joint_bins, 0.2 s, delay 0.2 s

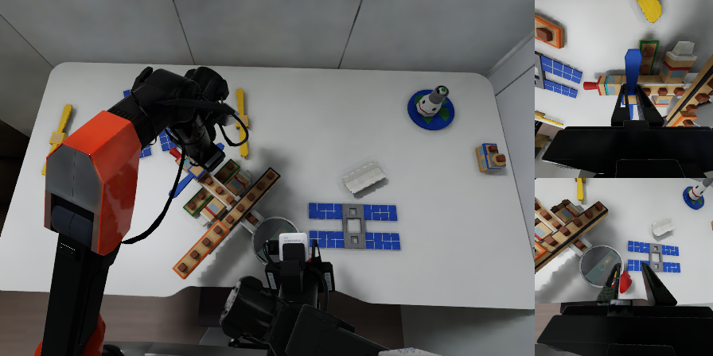R joints 67 116 -62 18 -51 52, 243 -38 123, 75 -12 -65, 7 -96 25, 32. L joints -21 141 -122 67 1 17, 411 179 72, 0 0 -100, -60 -80 1, 13. Camera 178 23 690, 32 2 -95, 8 -100 0

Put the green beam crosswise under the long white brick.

128 128 128 128 128 128 88 128 120 151 107 128 128 0
